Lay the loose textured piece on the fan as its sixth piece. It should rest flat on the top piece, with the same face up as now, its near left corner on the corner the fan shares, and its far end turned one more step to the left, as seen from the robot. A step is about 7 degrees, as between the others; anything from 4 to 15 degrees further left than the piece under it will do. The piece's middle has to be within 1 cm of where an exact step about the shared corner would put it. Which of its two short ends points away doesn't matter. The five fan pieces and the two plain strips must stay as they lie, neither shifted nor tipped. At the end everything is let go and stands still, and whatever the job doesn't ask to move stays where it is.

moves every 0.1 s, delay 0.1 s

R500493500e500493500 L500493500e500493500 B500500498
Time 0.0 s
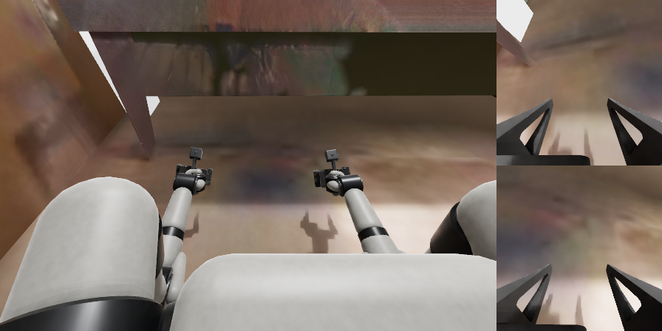C545 R586654389512565575598481501089e575601272 L444651389487564576598520500089e456601270

R498487499e500486500 L499486500e500486500
R499482499e500481500 L499480500e500480500
R499480500e500479500 L499478500e500478500
R498480499e500478500 L498478500e500478500
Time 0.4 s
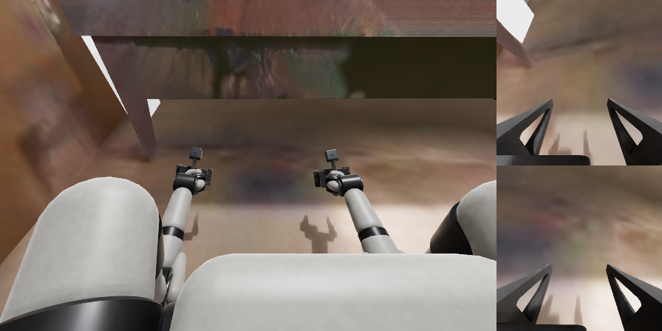C545 R586654389512565575598481501089e575602272 L444651389487564576598520500089e456601270

R498479499e500478500 L499477500e500478500
R499479499e500478500 L499478500e500478500
R499480499e500478500 L499478500e500478500
R498480499e500478500 L499478500e500478500
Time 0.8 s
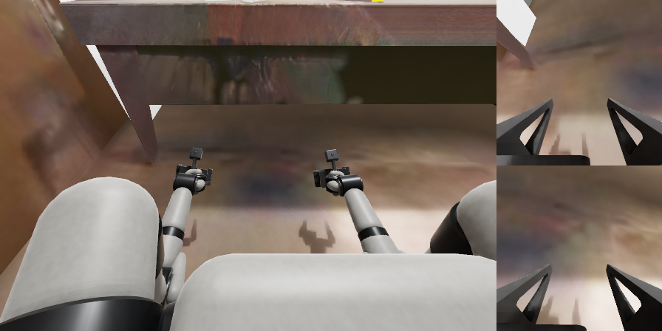C545 R586654389512565575598481501089e575602272 L444651389487564576598520500089e456601270

R498479499e500478500 L499478500e500478500
R498479499e500478500 L499478500e500478500
R499480499e500478500 L499478500e500478500
R498480499e500479500 L499478500e500478500
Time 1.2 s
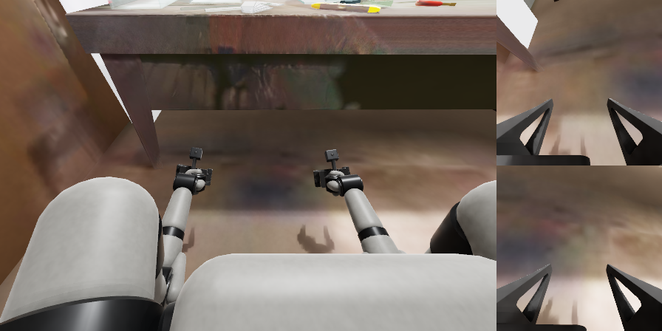C545 R586654389512565575598481501089e575602272 L444651389487564576598520500089e456601270

R498480499e500479500 L499478500e500478500
R498480499e500478500 L500478500e500478500
R498480499e500478500 L500478500e500478500
R499480499e500478500 L500478500e500478500
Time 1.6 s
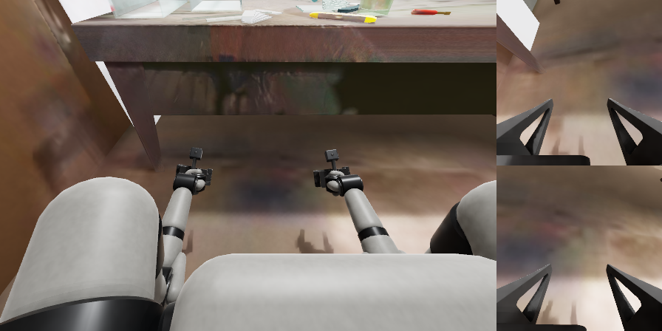C545 R586654389512565575598481501089e575602272 L444651389487564576598520500089e456601270

R499479500e500478500 L500478500e500478500
R498479500e499478500 L499478500e500478500
R498479500e500478500 L500478500e500478500
R498479500e500478500 L500478500e500478500
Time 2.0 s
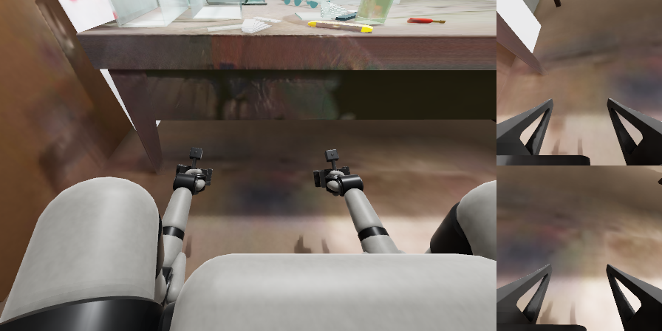C545 R586654389512565575598481501089e575602272 L444651389487564576598520500089e456601270

R499479500e500478500 L500478500e500478500
R498479499e500478500 L500478500e500478500
R498479499e500478500 L500478500e500478500
R499479499e500478500 L500478500e500478500
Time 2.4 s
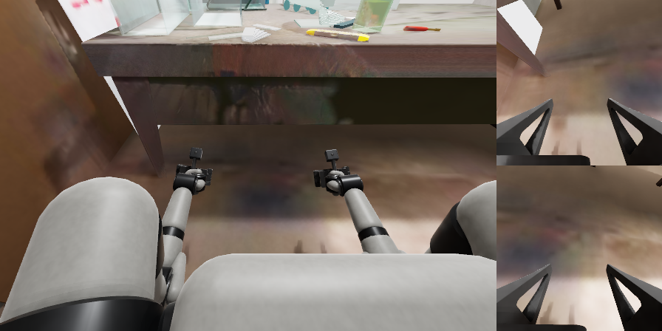C545 R586654389512565575598481501089e575602272 L444651389487564576598520500089e456601270

R499480499e500478500 L500478500e500478500
R498480499e500478500 L500478500e500478500
R498480499e500478500 L500478500e500478500
R499479499e500478500 L500478500e500478500
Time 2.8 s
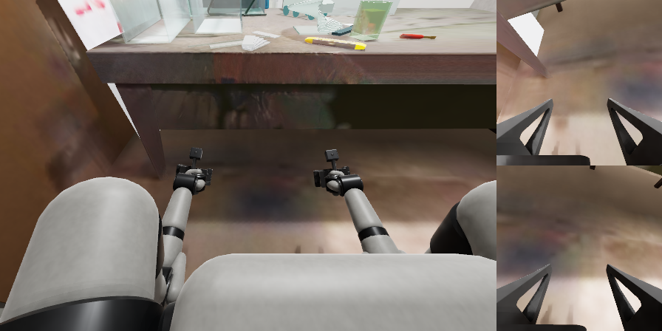C545 R586654389512565575598481501089e575602272 L444651389487564576598520500089e456601270

R498479499e500478500 L500478500e500478500
R498480499e500479500 L500478500e500478500
R498480499e499479500 L500478500e500478500
R498480499e500478500 L500478500e500478500
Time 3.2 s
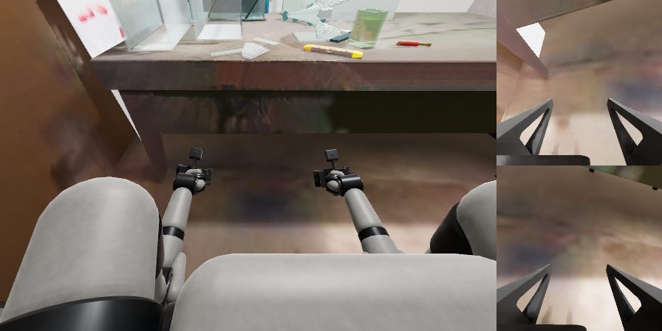C545 R586654389512565575598481501089e575601272 L444651389487564576598520500089e456601270

R498480499e500478500 L500478500e500478500
R499480499e500478500 L500478500e500478500
R498480499e500478500 L500478500e500478500
R498479499e500478500 L500478500e500478500
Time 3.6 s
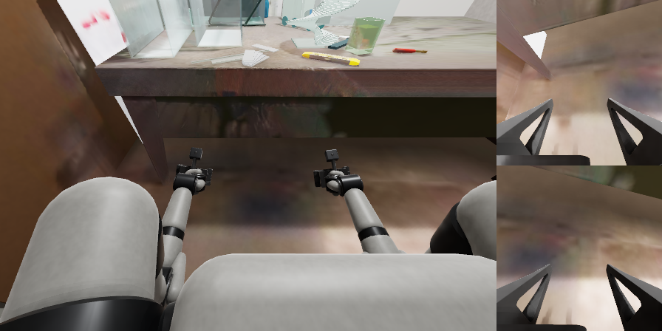C545 R586654389512565575598481501089e575602272 L444651389487564576598520500089e456601270

R498479499e500478500 L500478500e500478500
R499480499e500479500 L500478500e500478500
R499480499e500479500 L500478500e500478500
R498480499e499478500 L500478500e500478500
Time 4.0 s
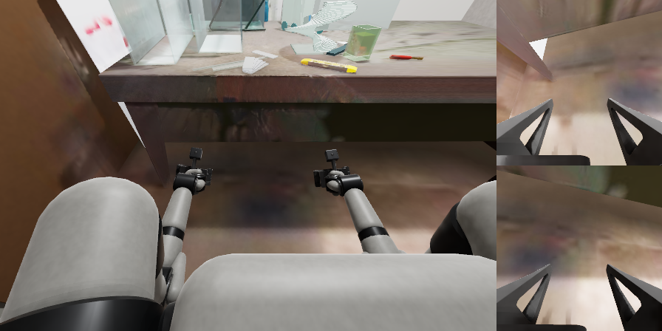C545 R586654389512565575598481501089e575601272 L444651389487564576598520500089e456601270

R498480499e500478500 L500478500e500478500
R498480499e500478500 L500478500e500478500
R498480499e500478500 L500478500e500478500
R498480499e500478500 L500478500e500478500
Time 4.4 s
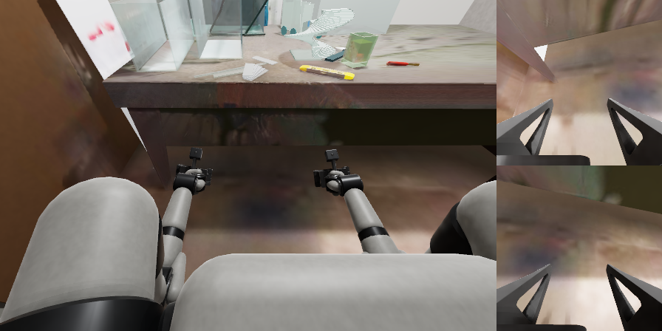C545 R586654389512565575598481501089e575602272 L444651389487564576598520500089e456601270

R499479499e500478500 L500478500e500478500
R498479499e500479500 L500478500e500478500
R498480499e500479500 L500478500e500478500
R498480499e500478500 L500478500e500478500
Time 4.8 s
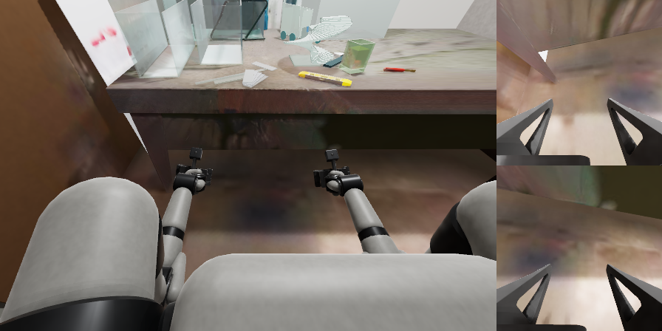C545 R586654389512565575598481501089e575601272 L444651389487564576598520500089e456601270

R498480499e500478500 L500478500e500478500
R498480499e500478500 L500478500e500478500
R498480499e499479500 L500478500e500478500
R498480499e499478500 L500478500e500478500
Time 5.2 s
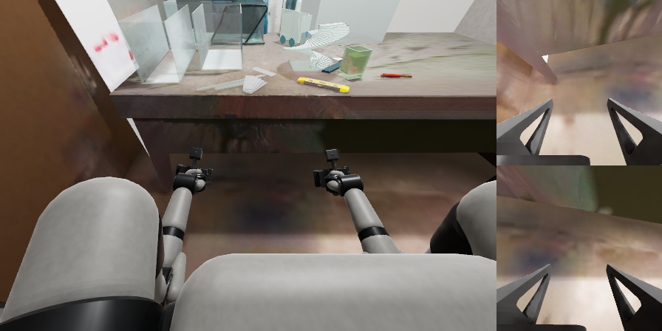C545 R586654389512565575598481501089e575602272 L444651389487564576598520500089e456601270

R499479499e500478500 L500478500e500478500
R499479499e500478500 L500478500e500478500
R500480499e500478500 L500478500e500478500
R499480499e500478500 L500478500e500478500
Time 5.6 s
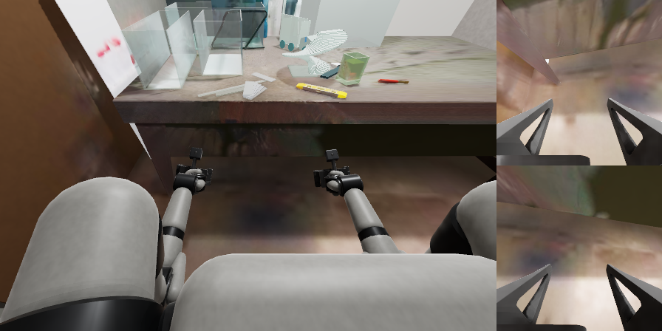C545 R586654389512565575598481501089e575602272 L444651389487564576598520500089e456602270

R499485499e500484500 L500484500e500484500
R499492499e500492500 L500491500e500491500
R499498499e499497500 L500496500e500496500
Re499498500 L500498500e500498500
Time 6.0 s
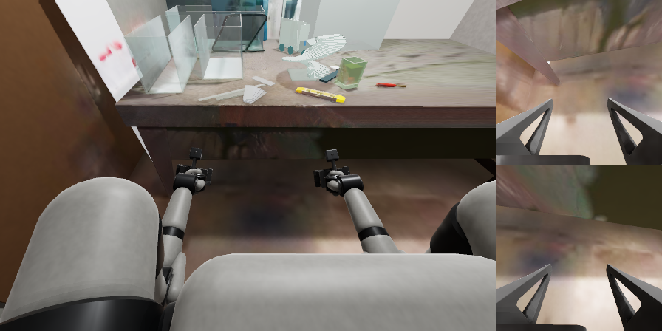C545 R586654389512565575598481501089e575601272 L444651389487564576598520500089e456601270

Re500498500 L500498500e500498500
Re500498500 L500498500e500498500
L500498500
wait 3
R500492500e500492500 L500492500e500492500
R499485500e500485500 L500485500e500485500
R500480500e500480500 L500479500e500480500
R500479500e500478500 L500478500e500478500
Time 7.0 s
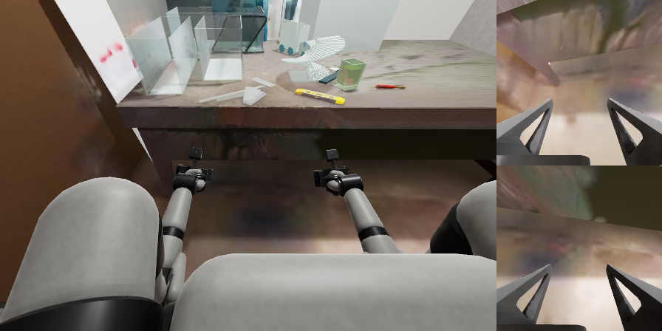C545 R586654389512565575598481501089e575601272 L444651389487564576598520500089e456601270

R500478500e500478500 L500478501e500478501
R500478500e500478500 L500479500e500478500
R500478500e500478500 L500479500e500478500
R500478500e500478500 L499479500e500478500
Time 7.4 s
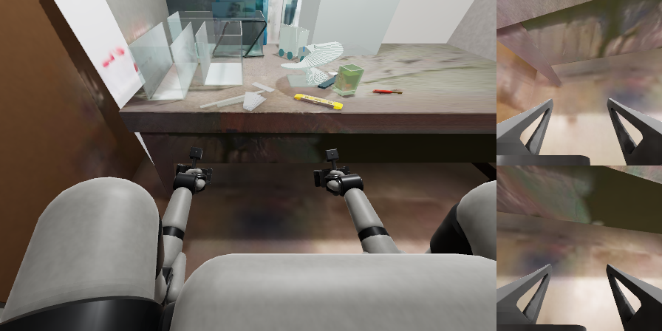C545 R586653389512565575598481501089e575602272 L444651389487564576598520500089e456601270

R500478500e500478500 L499479500e500478500
R500478500e500478500 L499479499e500478500
R500479500e500478500 L500479499e500477500
R500478500e500478500 L499478500e500477500
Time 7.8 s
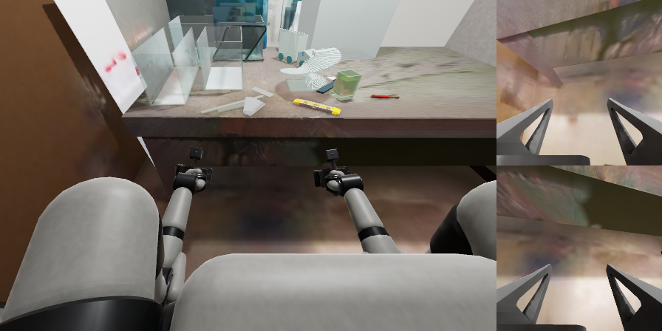C545 R586653389512565575598481501089e575602272 L444651389487564576598520500089e456601270

R500479500e500478500 L500478500e500477501
R500479500e500478500 L500479500e500478500
R500479499e500478500 L500479500e500478501
R500479499e500478500 L500479500e500478500
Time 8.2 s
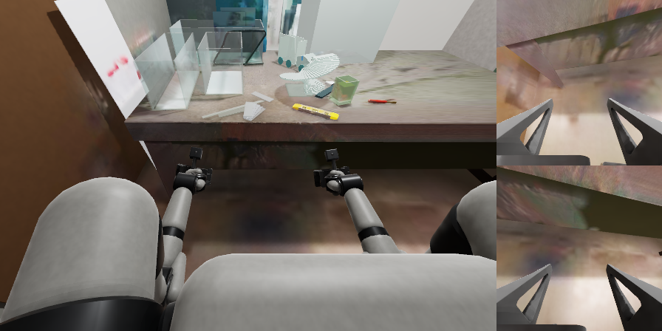C545 R586653389512565575598481501089e575601272 L444651389487564576598520500089e456601270

R500479500e500478500 L500479500e500478500
R499479500e500478500 L499479500e500478500
R500479500e500478500 L500479500e500478500
R499479500e500478500 L500479500e500478500
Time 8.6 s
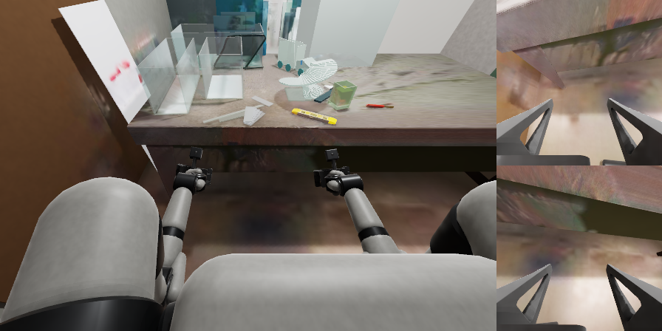C545 R586653389512565575598481501089e575602272 L444651389487564576598520500089e456601270

R499479500e500478500 L499479500e500478500
R499479499e500478500 L499479499e500478500
R500479500e500478500 L500479499e500478500
R500479500e500478500 L499479500e500478500
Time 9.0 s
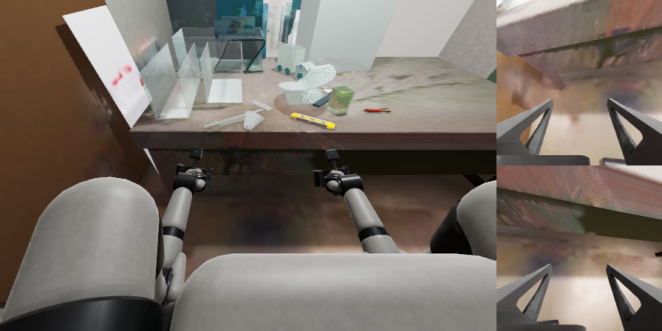C545 R586654389512565575598481501089e575602272 L444651389487564576598520500089e456601270

R500479499e500478500 L500479500e500478500
R500479500e500478500 L500479500e500477500
R500478500e500478500 L499479500e500478500
R500479500e500478500 L499479500e500478500
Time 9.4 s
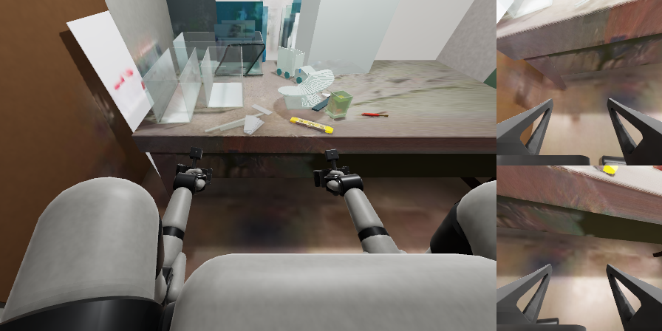C545 R586654389512565575598481501089e575602272 L444651389487564576598520500089e456602270

R500482499e500481500 L500482500e500481500
R500489500e500488500 L500489500e500488500
R500496500e499493500 L499495500e500493500
Re498495500 L498498499e500494500
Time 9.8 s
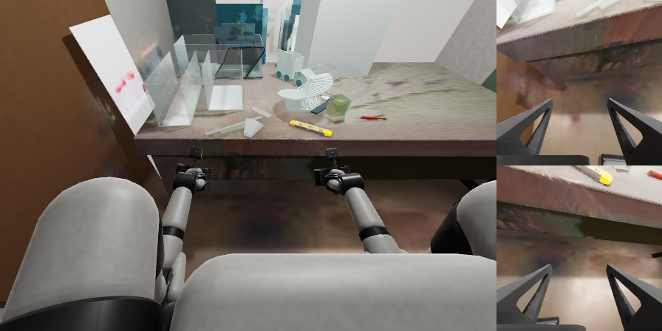C545 R586652390511565575598481501089e576601271 L445650389487564576598520500089e456601270

Re498495500 Le501495500
Re499496500 Le501496500
hold
hold
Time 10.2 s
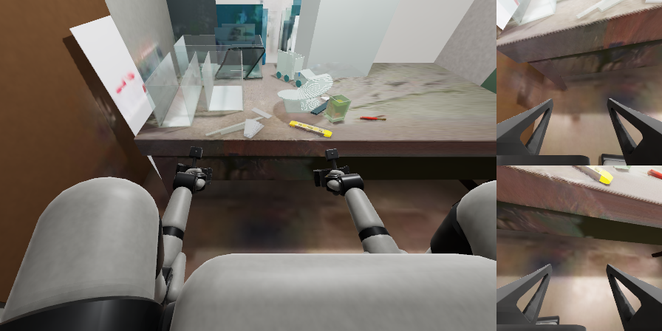C545 R586653389511565575598481501089e576601272 L444650389487564576598520500089e455601270

hold
hold
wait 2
R497496497 L501505489498500499500
R494494495500500501500 L502510477496499499500
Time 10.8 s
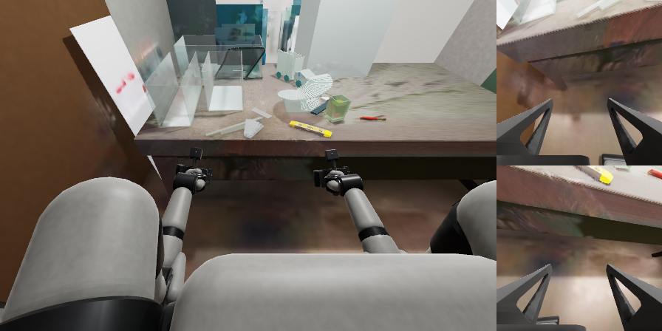C545 R586654389511565575598481501089e575602271 L444651388487564576598520500089e455602269

R490490490499499502500 L502518458492499498500
R487489486499499503500 L501524446489499498500
R484487484499499503500 L500529436488498498500
R483488482498499503500 L501530431487498497500e504509452
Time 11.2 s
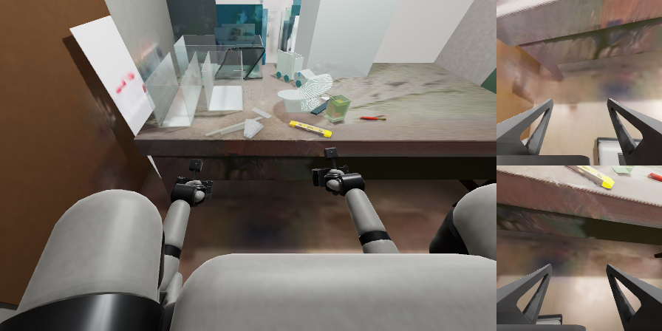C545 R582649386509565575599484502089e575603268 L446658372489572568599517498089e455605258

R481487482498499504500e491507484 L502531428487498497500
R482486483499499504500e489507484 L504531429487499497500
R480487483499499504500 L505531429486499496500
R482487482499499504500 L504529430487499496500
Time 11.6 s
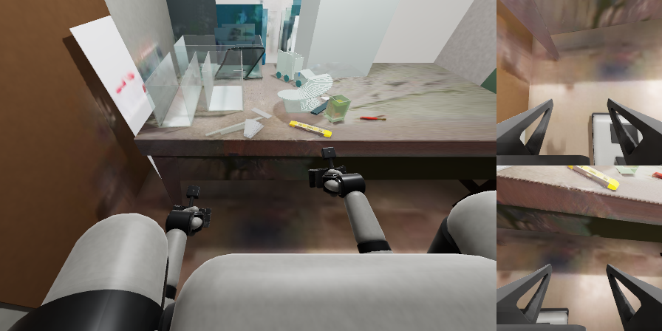C545 R575643380505567574599488504089e573606262 L447671344490584554599513499089e457607240

R482486483499499504500 L505528431487499496500
R479487483499499504500 L506529429487499496500
R480486483499499504500 L505529429487499496500
R480485482498499504500 L506529429487499496500
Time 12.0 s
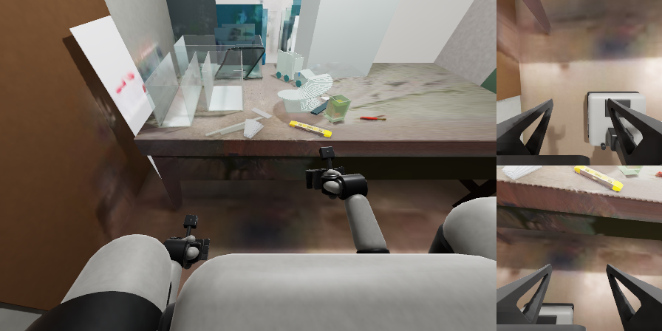C545 R568638374502567574600492505089e571607257 L448683317493592538600508499089e458606225

R482485482498499504500 L506528430487499496500
R480485483499499504500 L506527431487499496500
R483486484499499504500e487503490 L505525436488499496500
R482487485499499504500e487503490 L505525439488499496500
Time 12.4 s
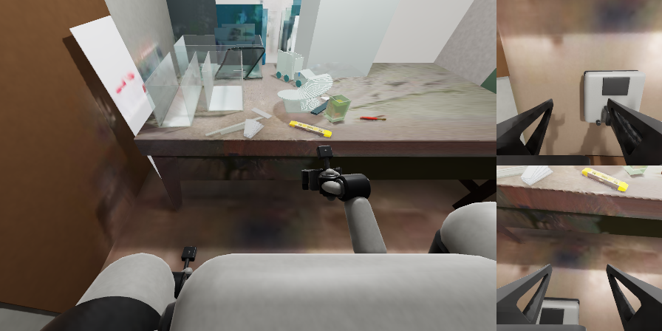C545 R562632367498568573600496506089e568609254 L450695290496598521600504500089e459602213

R486490488500499503500 L503519452491499497500
R489493490 L502513465493499498500
R496497493 L501506483497500499500
R498498497 L501501494e494496499
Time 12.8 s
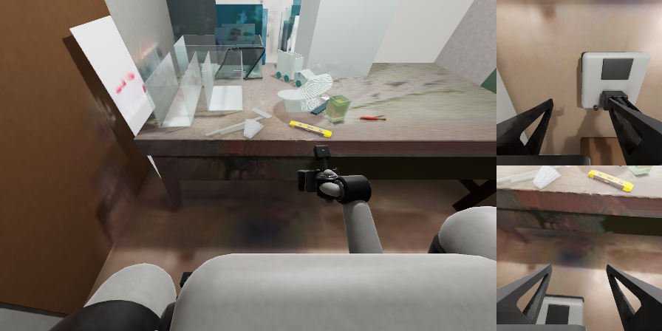C545 R557629364494568573600500508089e565609251 L452702272499600509600501501089e460600207

R500498498 Le494497500
R500498498 L498498499
R500498498
R499498498
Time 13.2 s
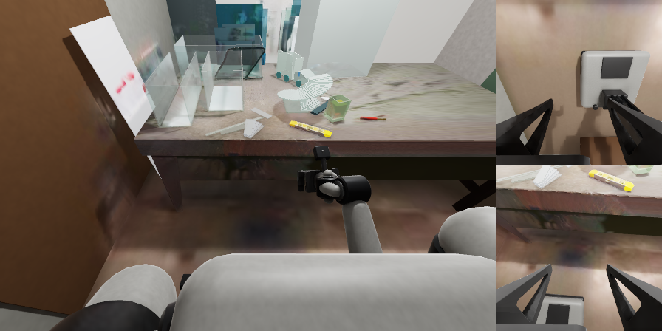C545 R556629363494568573600500508089e565609251 L452702271500600509600500501089e459599207

hold
hold
B505502500
B509504500
B514505500
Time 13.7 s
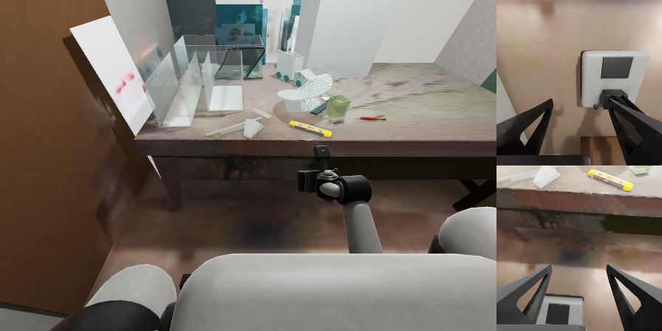C545 R557629363495569573600499508089e565609251 L452702271500600509600500501089e459599207

B517507500
B518507500
B518508500
B518508500
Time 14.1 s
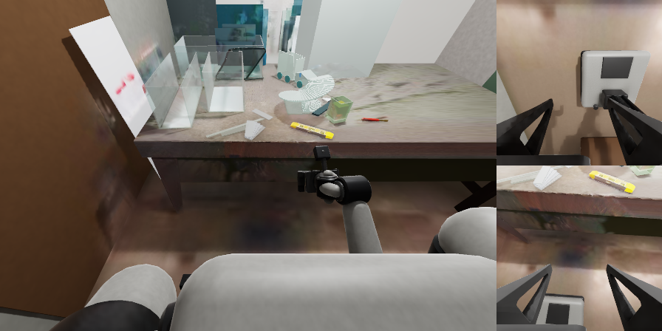C545 R557629363495569573600499508089e565610251 L452702271500600509600500501089e459599207

B518508500
B518508500
B518507500
B518507500
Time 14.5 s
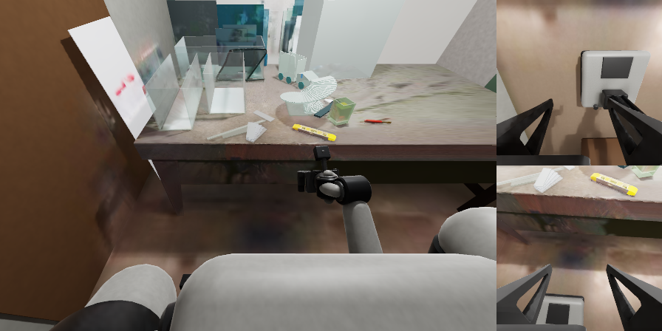C545 R557629363495569573600500508089e565610251 L452702271500600509600500501089e459599207

B517507500
B517508500
B517508500
B518508500
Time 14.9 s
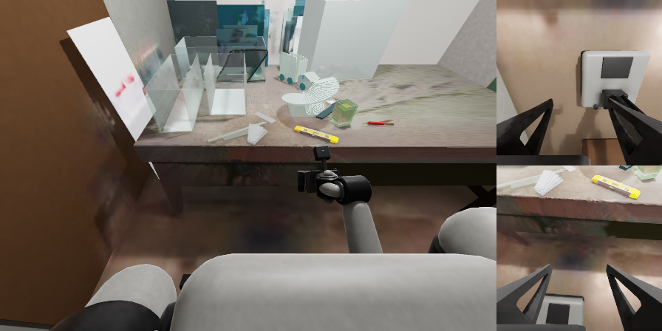C545 R557629363495569573600500508089e565610251 L452702271500600509600500501089e459599207

B518508500
B518508500
B518508500
B518507500
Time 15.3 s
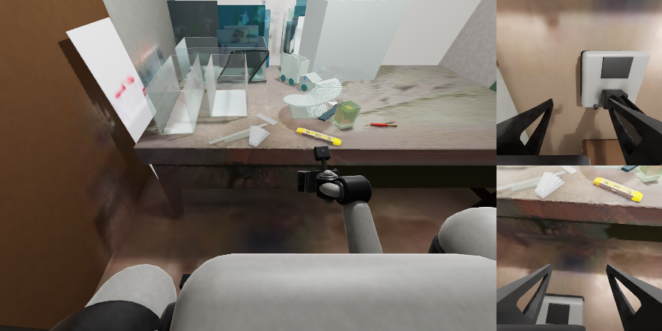C545 R557629363495569573600500508089e565610251 L452702271500600509600500501089e459599207

B518507500
B518507500
B518508500
B518508500
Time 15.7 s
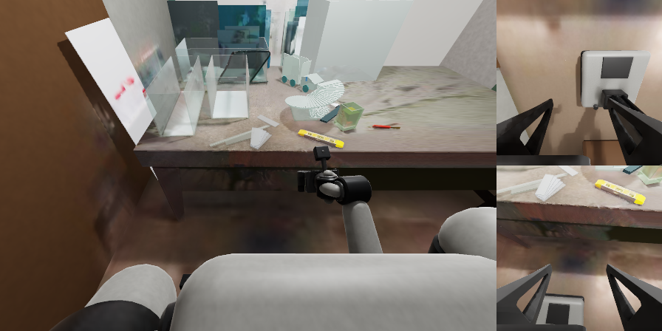C545 R557629363495569573600500508089e565610251 L452702271500600509600500501089e459599207

B518508500
B518508500
B517508500
B517508500
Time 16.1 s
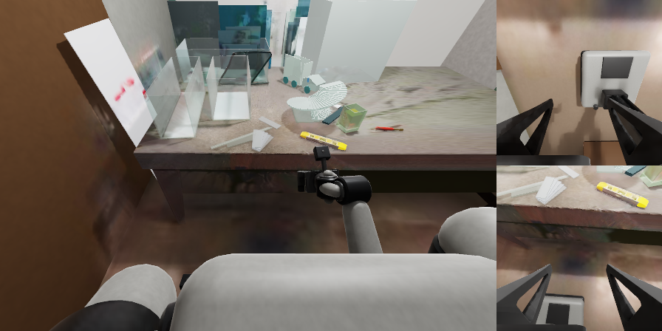C545 R557629363495569573600500508089e565610251 L452702271500600509600500501089e459599207

B517507500
B518507500
B518507500
B518508500
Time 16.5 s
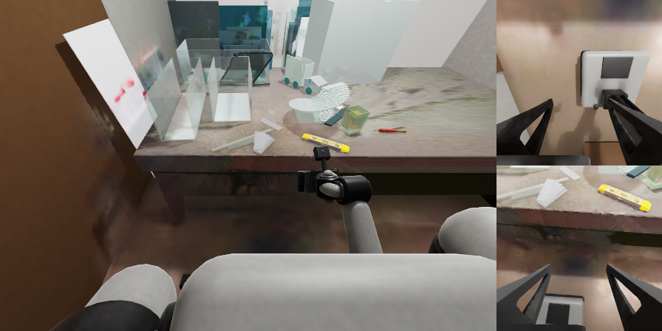C545 R557629363495569573600500508089e565610251 L452702271500600509600500501089e459599207

B518508500
B518508500
B518508500
B518508500
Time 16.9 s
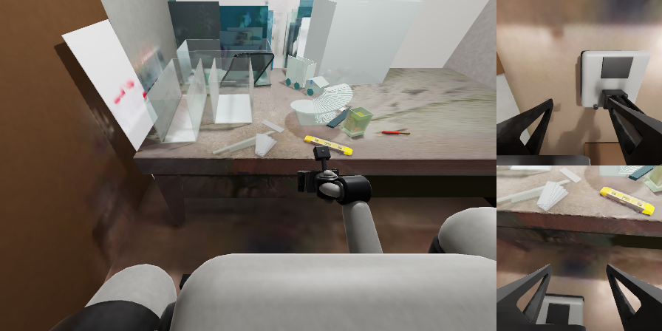C545 R557629363495569573600500508089e565610251 L452702271500600509600500501089e459599207

B518508500
B518507500
B518507500
B518507500
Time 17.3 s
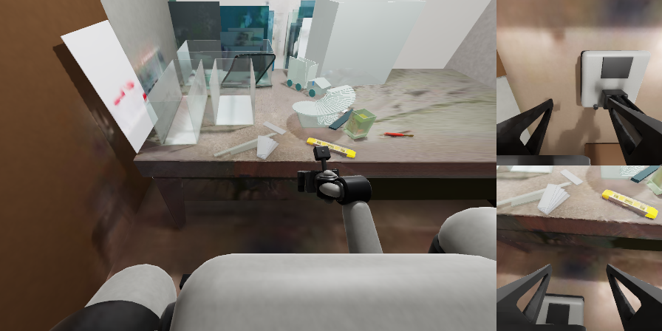C545 R557629363495569573600500508089e565610251 L452702271500600509600500501089e459599207

B517508500
B517508500
B517508500
B518508500
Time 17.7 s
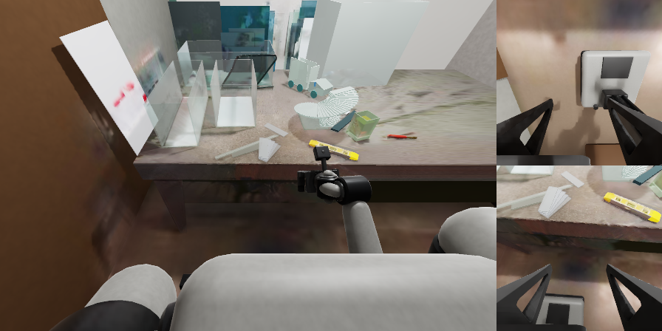C545 R557629363495569573600500508089e565610251 L452702271500600509600500501089e459599207

B518508500
B518508500
B518507500
B518507500
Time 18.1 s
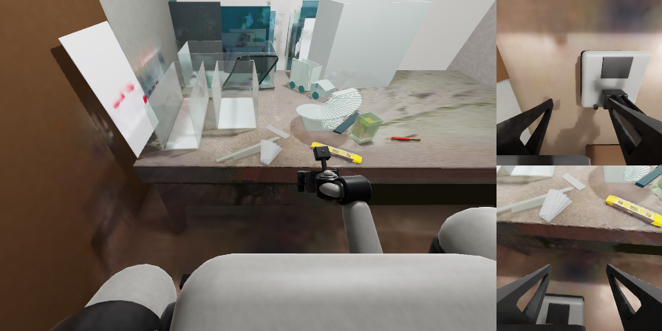C545 R557629363495569573600500508089e565610251 L452702271500600509600500501089e459599207

B518507500
B518508500
B518508500
B518508500
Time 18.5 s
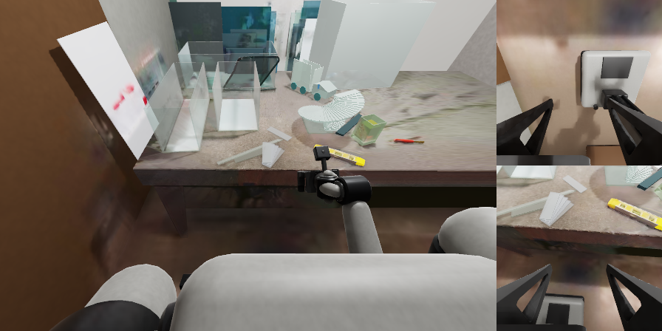C545 R557629363495569573600500508089e565610251 L452702271500600509600500501089e459599207

B518508500
B518508500
B518508500
B517507500
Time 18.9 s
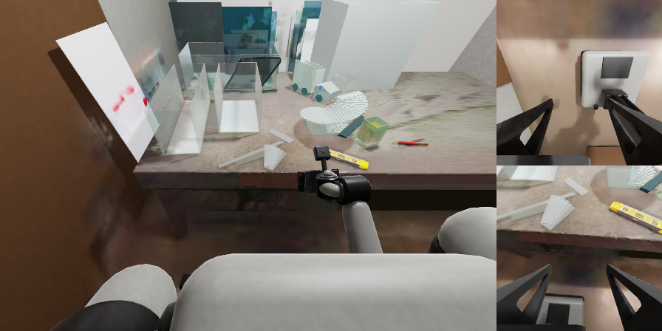C545 R557629363495569573600500508089e565610251 L452702271500600509600500501089e459599207

B517507500
B517507500
B518508500
B518508500
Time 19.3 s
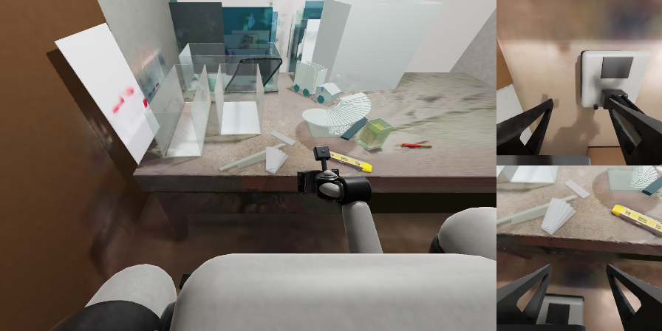C545 R557629363495569573600500508089e565610251 L452702271500600509600500501089e459599207

B518508500
B518508500
B518508500
B518508500
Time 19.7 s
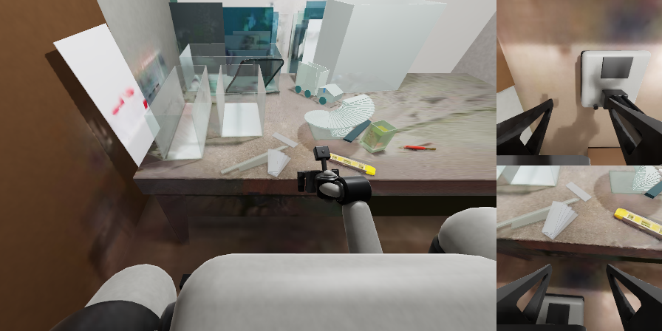C545 R557629363495569573600500508089e565610251 L452702271500600509600500501089e459599207

B518508500
B518507500
B518507500
B518507500
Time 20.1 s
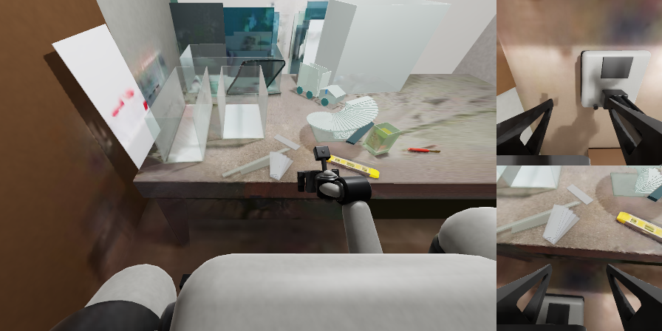C545 R557629363495569573600500508089e565610251 L452702271500600509600500501089e459599207

B518508500
B518508500
B517508500
B517508500
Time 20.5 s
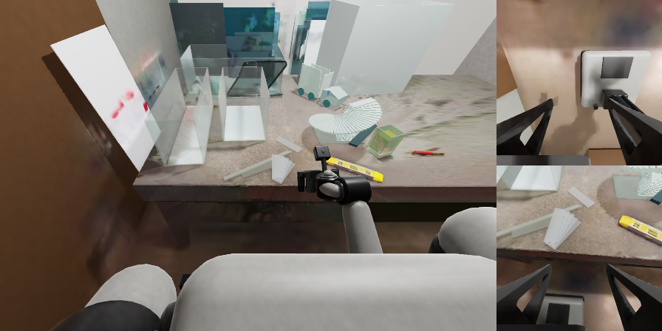C545 R557629363495569573600500508089e565610251 L452702271500600509600500501089e459599207

B517508500
B518507500
B518507500
B518507500
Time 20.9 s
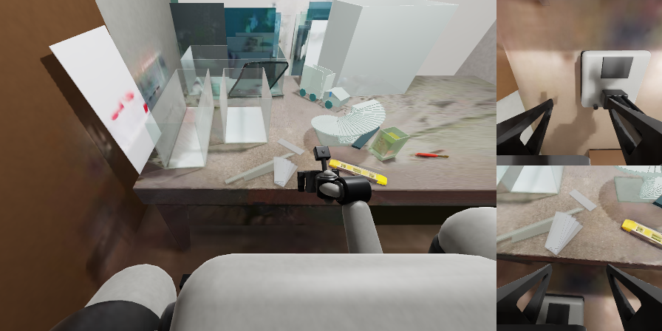C545 R557629363495569573600500508089e565610251 L452702271500600509600500501089e459599207

B518508500
B518508500
B518508500
B518508500
